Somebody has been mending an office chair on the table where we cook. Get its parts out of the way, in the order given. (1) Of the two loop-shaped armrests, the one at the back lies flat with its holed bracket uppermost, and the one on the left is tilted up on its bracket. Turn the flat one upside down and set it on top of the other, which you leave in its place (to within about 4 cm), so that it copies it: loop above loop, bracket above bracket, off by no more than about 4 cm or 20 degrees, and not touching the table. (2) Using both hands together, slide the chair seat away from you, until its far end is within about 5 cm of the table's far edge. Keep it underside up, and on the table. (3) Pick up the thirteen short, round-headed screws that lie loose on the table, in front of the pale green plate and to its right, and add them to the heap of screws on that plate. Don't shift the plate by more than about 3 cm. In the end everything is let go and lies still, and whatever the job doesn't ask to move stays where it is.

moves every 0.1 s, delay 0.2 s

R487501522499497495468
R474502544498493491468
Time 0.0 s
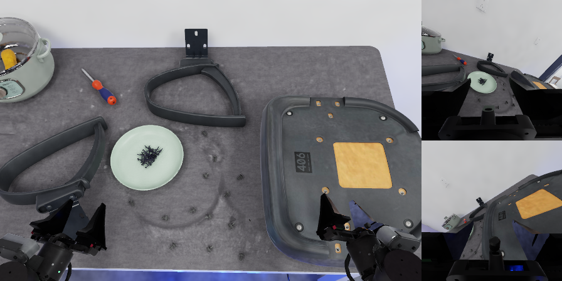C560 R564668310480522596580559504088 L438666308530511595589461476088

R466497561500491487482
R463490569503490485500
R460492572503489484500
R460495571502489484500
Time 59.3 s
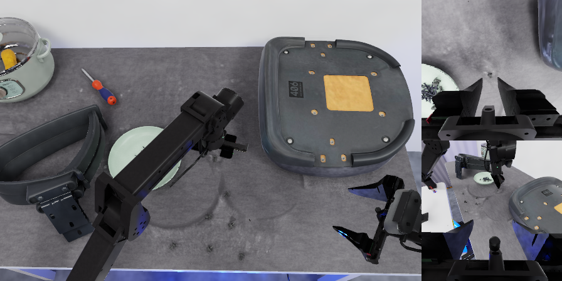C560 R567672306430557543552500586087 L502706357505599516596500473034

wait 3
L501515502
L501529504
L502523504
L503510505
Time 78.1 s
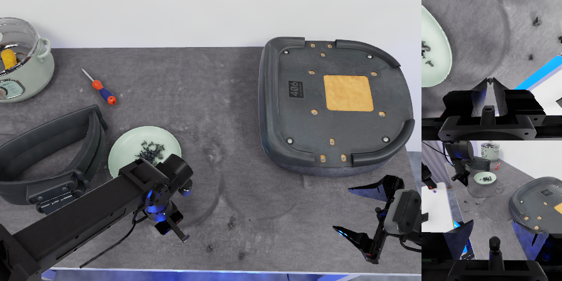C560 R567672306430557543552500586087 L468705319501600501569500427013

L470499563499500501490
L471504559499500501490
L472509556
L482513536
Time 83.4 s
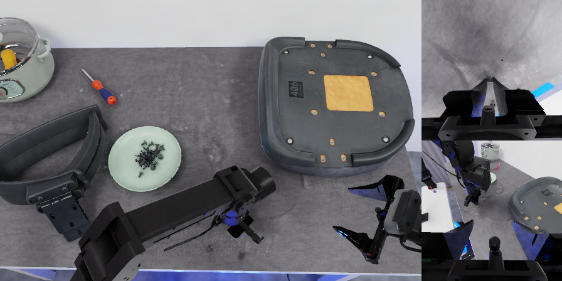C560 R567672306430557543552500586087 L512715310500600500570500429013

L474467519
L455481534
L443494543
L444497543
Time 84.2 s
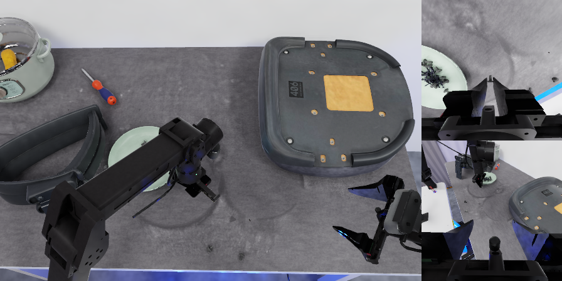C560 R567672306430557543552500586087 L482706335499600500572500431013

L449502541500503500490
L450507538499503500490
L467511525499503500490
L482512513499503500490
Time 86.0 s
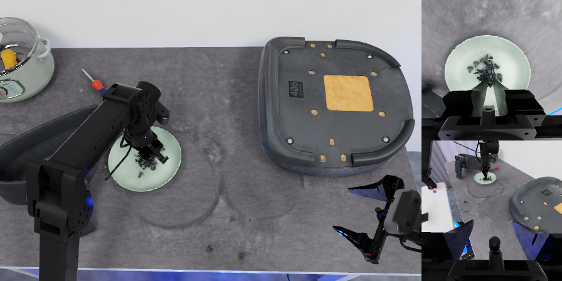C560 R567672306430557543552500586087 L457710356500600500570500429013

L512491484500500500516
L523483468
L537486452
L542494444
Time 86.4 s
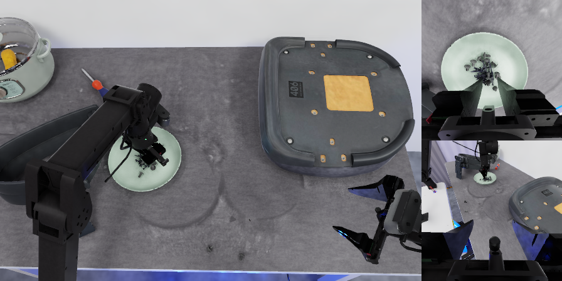C560 R567672306430557543552500586087 L462707347500600499569499428034

L544501442
L544501443501497499500
L543500444502497499500
L543500443502497499500
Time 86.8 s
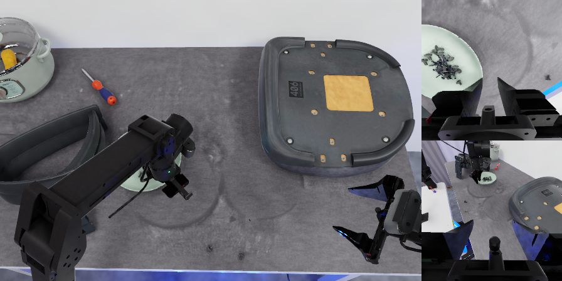C560 R567672306430557543552500586087 L477707326499600498568499427034

L543500443502496499500
L543500443501496499500
L531499459501496499500
L519499475501496500500
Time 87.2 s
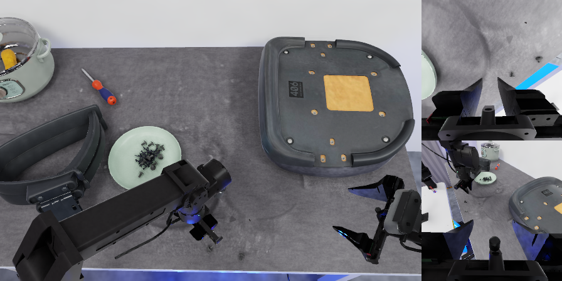C560 R567672306430557543552500586087 L494707302499600499567500426034

L506498492502496500500
L501498499502497500500
L499499503
L499498503
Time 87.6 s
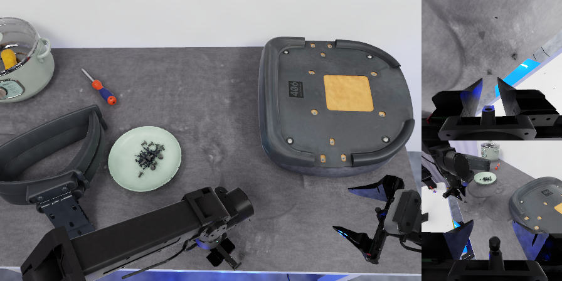C560 R567672306430557543552500586087 L499707294500600498569499428034

L499498503
L499498503
L499499503
L499499502
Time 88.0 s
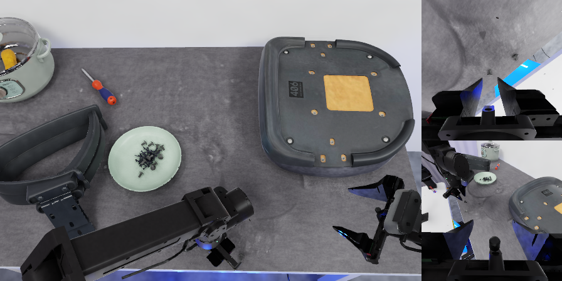C560 R567672306430557543552500586087 L499707295500600499570499428034

hold
hold
hold
hold
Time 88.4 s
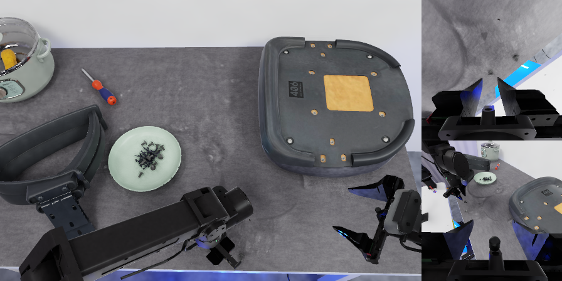C560 R567672306430557543552500586087 L498707295500600500570500429034

L500515500
L500530500
L501527500
L502518501
L502508501501501499466
L501505500500501500466
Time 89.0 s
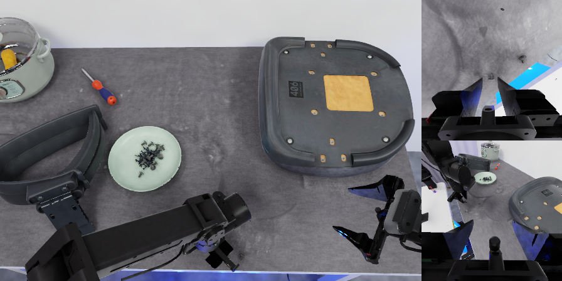C560 R567672306430557543552500586087 L498715295500600500570500429034

L500503500500500501481
L500502500500500501488
L498482503500500501488
L496463506499500501488
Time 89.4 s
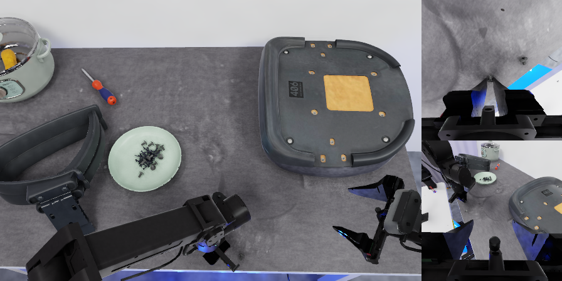C560 R567672306430557543552500586087 L498716295500600500570500429013

L480468528499496500490
L466484547499493500490
L458497558499492501490
L461499559499493501490
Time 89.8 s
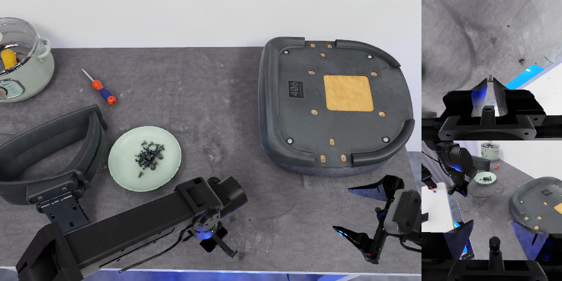C560 R567672306430557543552500586087 L490705309501600501576500436013

L461500559499494501490
L460500559499494501490
L460500558499494501490
L461500558499493500490
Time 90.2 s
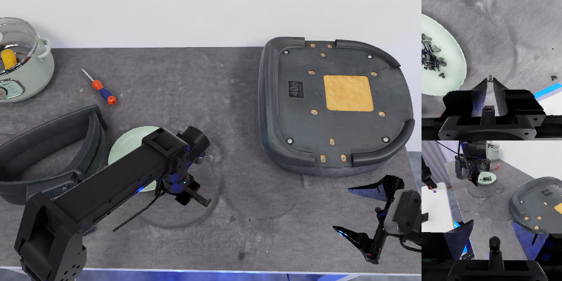C560 R567672306430557543552500586087 L477705331500600501583500444013

L462504556499494500490
L464509553498495500490
L476513534
L487515516
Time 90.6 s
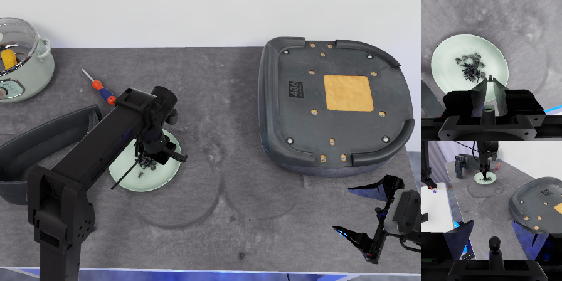C560 R567672306430557543552500586087 L461707357500600502589501455013

L498509504
L502505501
L502502499
L502502498
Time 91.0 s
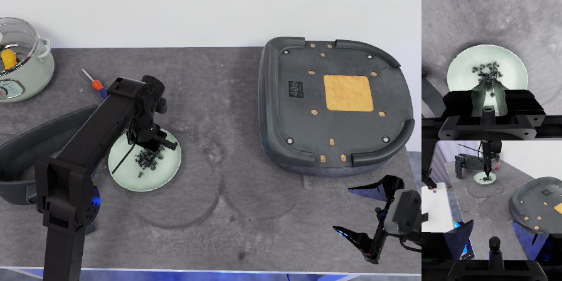C560 R567672306430557543552500586087 L459709360499600501589501454013

L503502499
L503503499
L502502498
L501501499
hold
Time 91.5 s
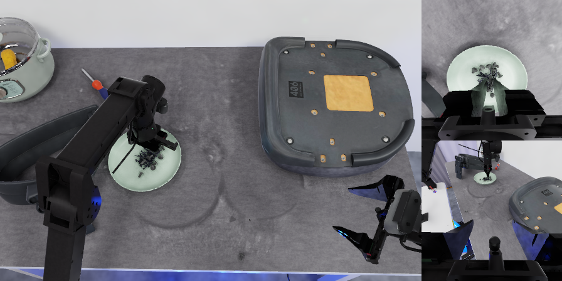C560 R567672306430557543552500586087 L459709360500600500588500453013

hold
hold
L500500500500500500522
L500500500500500500522
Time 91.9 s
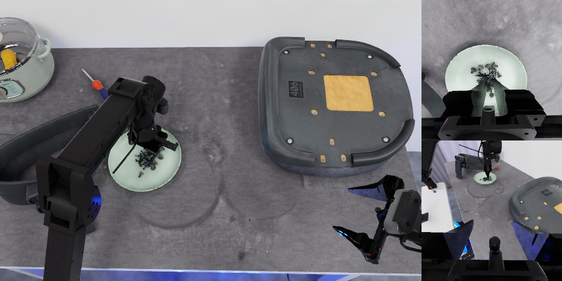C560 R567672306430557543552500586087 L459710360500600500588500453013

L514491485500499500516
L528483469500498500500
L544485454501495500500
L550493448502492499500
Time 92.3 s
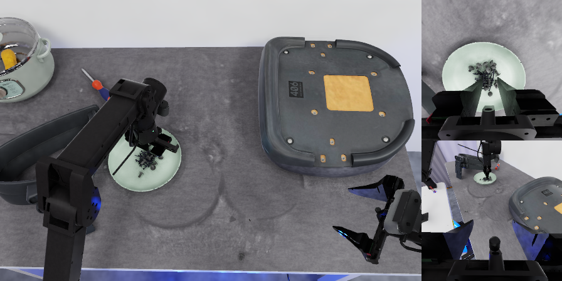C560 R567672306430557543552500586087 L463708354500600498588499453034

L551500447501489499500
L551499448502488499500
L550498448502488499500
L550498447502488499500
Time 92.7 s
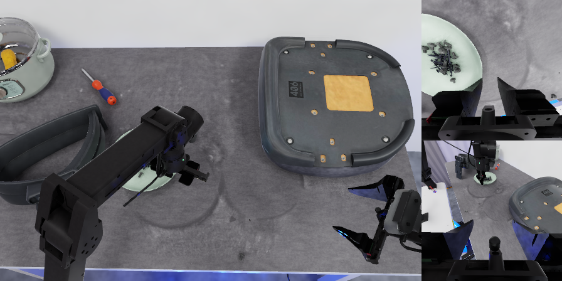C560 R567672306430557543552500586087 L485707329499600498592500461034

L550499447501488499500
L550499447501488499500
L549499446501487500500
L549499446501487500500
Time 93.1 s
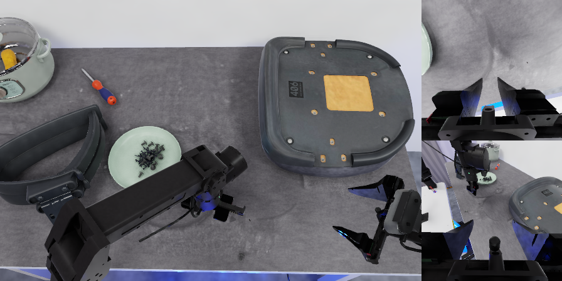C560 R567672306430557543552500586087 L505707306500600499596500470034

L534500461501489500500
L520500476501492501500
L506500494501494501500
L501500500501497501500
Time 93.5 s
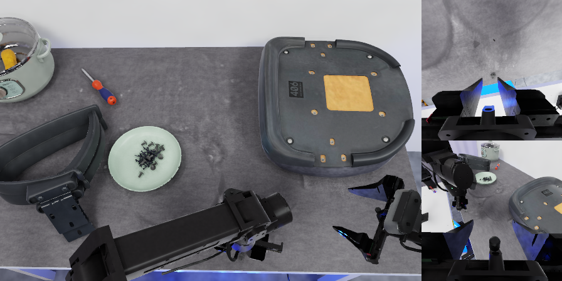C560 R567672306430557543552500586087 L518707292501600499598499479034

L498500503
L498500503
L498499503
L498499503
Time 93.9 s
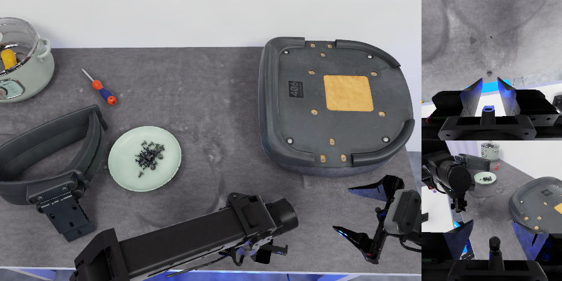C560 R567672306430557543552500586087 L518707291500600499598499480034

L498500502
L498500502
hold
hold
hold
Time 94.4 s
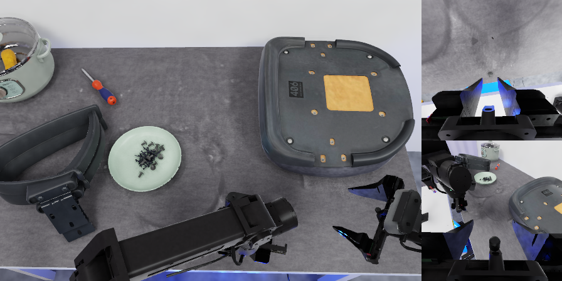C560 R567672306430557543552500586087 L518707292500600499598500481034

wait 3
L500514500
L500528500
L501526501
L503518501
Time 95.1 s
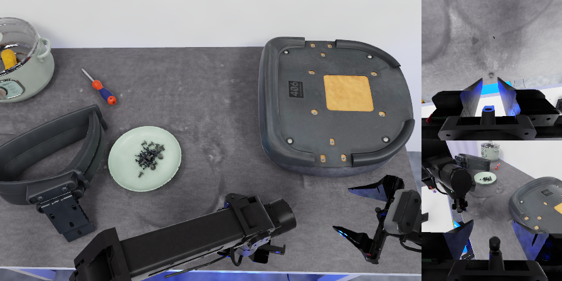C560 R567672306430557543552500586087 L517712291499600499598501481034

L503508501501500499466
L501505501500500500466
L501503500500500500481
L501502500500500500488
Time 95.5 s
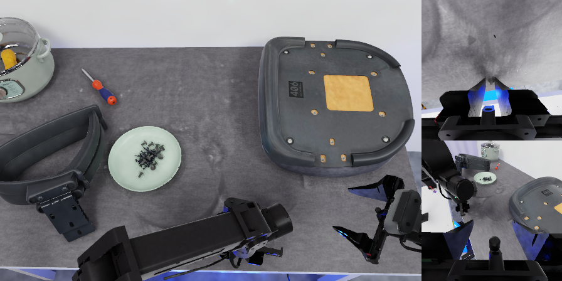C560 R567672306430557543552500586087 L517716292500600500598500482013

L497483503500500500488
L494464505500500500488
L474468524
L456483541
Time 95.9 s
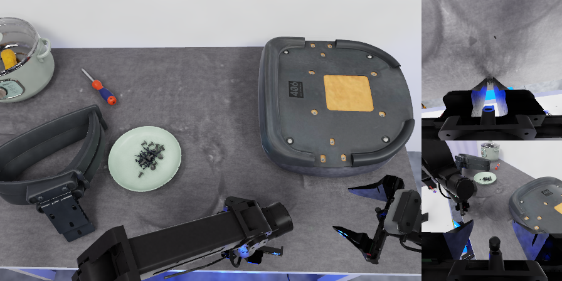C560 R567672306430557543552500586087 L516709294501600500598499483013

L444497552
L445498551
L448497551501504500490
L449497552501504500490
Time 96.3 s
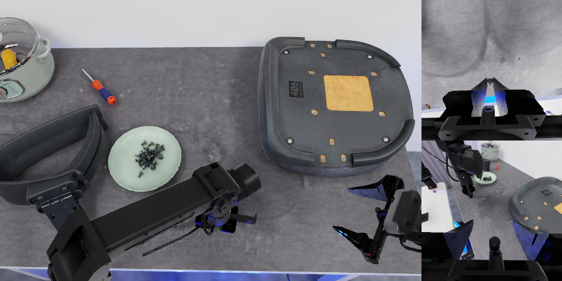C560 R567672306430557543552500586087 L498706311499600499599501485013

L448497551501504500490
L448498551500504500490
L447499551499504500490
L447499551499504500490
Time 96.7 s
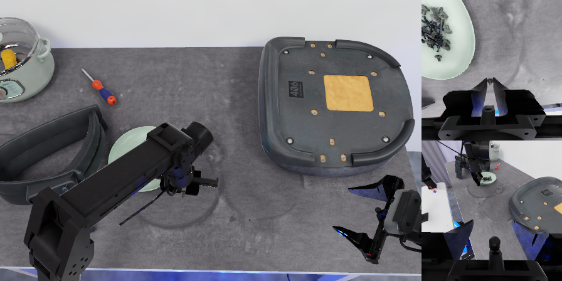C560 R567672306430557543552500586087 L477705333500600501599501485013

L450503548500503500490
L453508545499503500490
L469512530499504500490
L483514516499504499490
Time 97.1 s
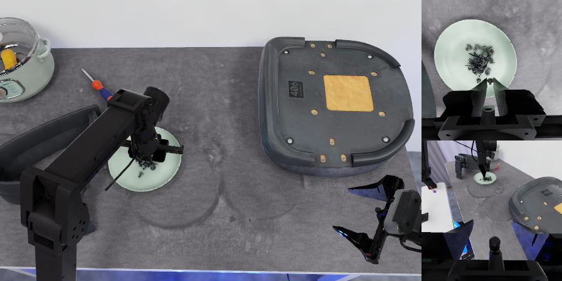C560 R567672306430557543552500586087 L457706354499600501599501485013

L497508505499503499490
L503503503
L504500501
L504501500
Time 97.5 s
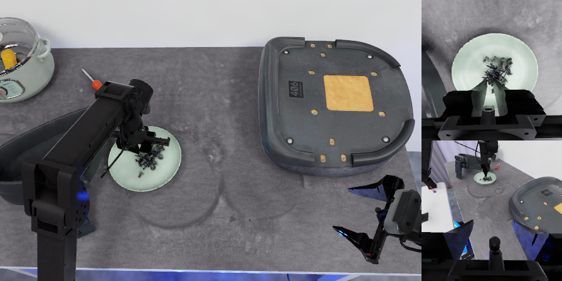C560 R567672306430557543552500586087 L452709358498600500599502483013

L504502500
L504501500
L503501500
L502500500
hold
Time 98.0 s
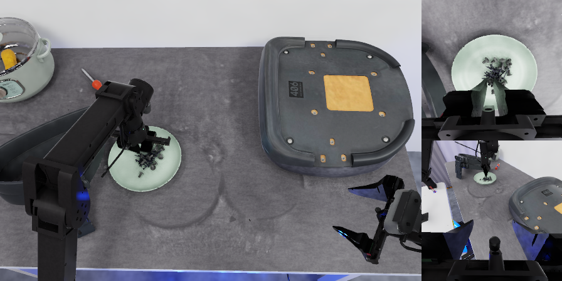C560 R567672306430557543552500586087 L453710358499600500598501482013

hold
hold
hold
L500500500500500500522
L500499500500500500522
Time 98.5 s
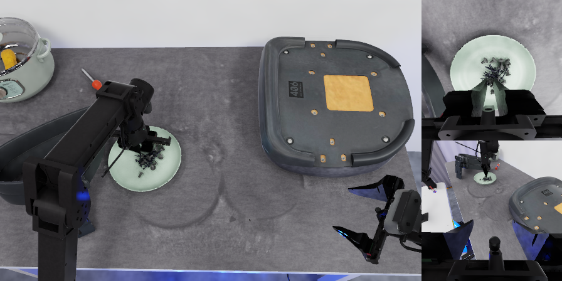C560 R567672306430557543552500586087 L453710358499600500598501482015

L501479496502501499516
L501460492503501499500
L502446475511504497500
L504445460518506495500
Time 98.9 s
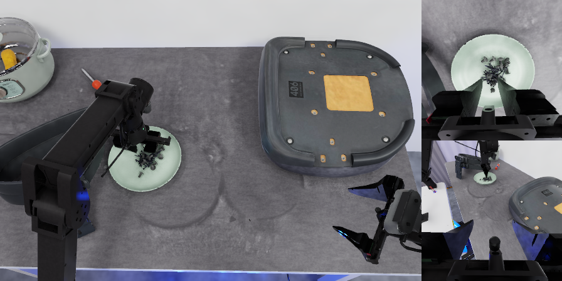C560 R567672306430557543552500586087 L453701355501600503598500481034

L507447455522507494500
L507449459524507494500
L506449458524507494500
L506448457524507494500
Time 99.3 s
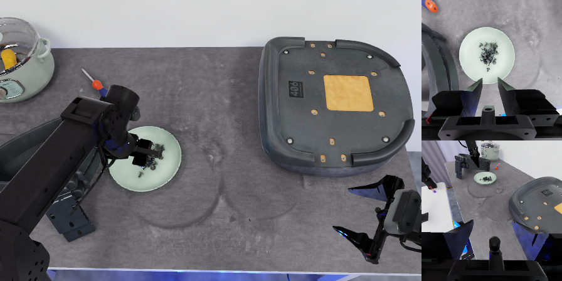C560 R567672306430557543552500586087 L454683338508597524596499473034

L504461469518505496500
L501475481512503497500
L499490494506500499500
L499494499504500500500
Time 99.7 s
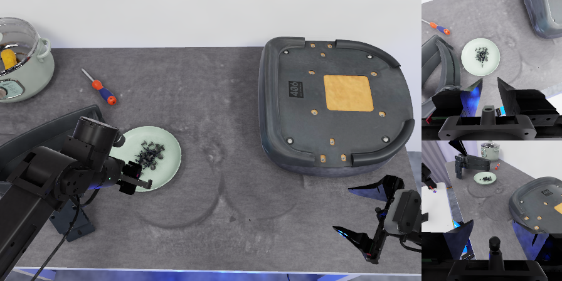C560 R567672306430557543552500586087 L456668324518588544594499465034

L499497502
L499497502
L499496502
L499496502
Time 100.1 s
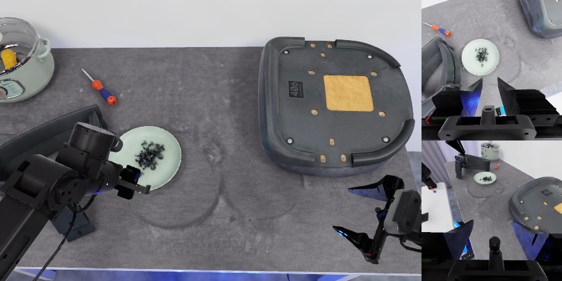C560 R567672306430557543552500586087 L456668324518588545593499464034

L499497501
L500498501
hold
hold
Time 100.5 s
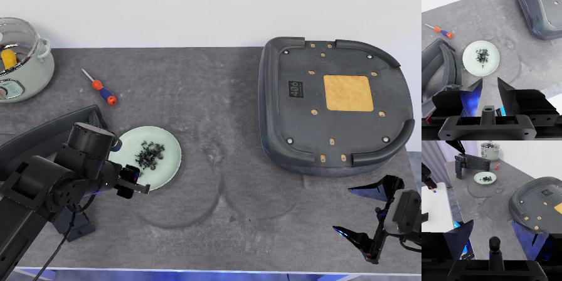C560 R567672306430557543552500586087 L456667324518587546594500465034

hold
hold
hold
hold
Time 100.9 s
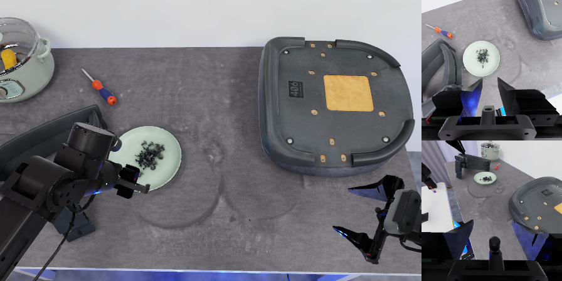C560 R567672306430557543552500586087 L456667325518587546594500465034

hold
hold
hold
hold
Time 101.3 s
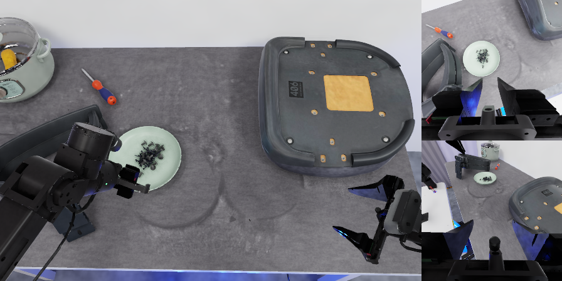C560 R567672306430557543552500586087 L456667325518587546594500465034

hold
hold
hold
hold
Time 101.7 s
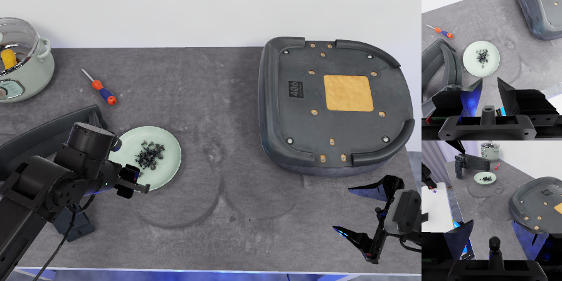C560 R567672306430557543552500586087 L456667325518587547594500465034

done
